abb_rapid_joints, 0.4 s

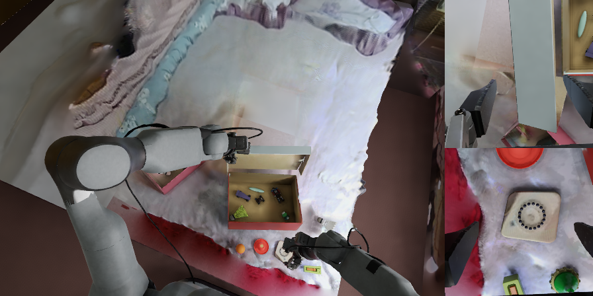R joints 29 34 -100 109 40 -31 -32, 327 -177 83, -4 23 -97, 100 0 -4, 91. L joints -80 -69 129 -104 -95 22 11, 567 156 345, 44 -9 -89, -86 -33 -39, 65. Camera 120 29 1289, 41 17 -90, 38 -93 0
T_ROB_R: MoveAbsJ [29.4,33.6,-100.3,109.3,39.9,-30.8,-31.6], vmax, fine, tool0;
T_ROB_R: g_MoveTo 90.7;
T_ROB_L: MoveAbsJ [-80.0,-69.2,129.1,-103.8,-95.0,21.9,11.3], vmax, fine, tool0;
T_ROB_L: g_MoveTo 64.7;

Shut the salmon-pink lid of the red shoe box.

T_ROB_R: MoveAbsJ [24.0,33.8,-97.4,112.4,47.7,-30.2,-19.5], vmax, fine, tool0;
T_ROB_R: g_MoveTo 91.6;
T_ROB_L: g_MoveTo 64.0;
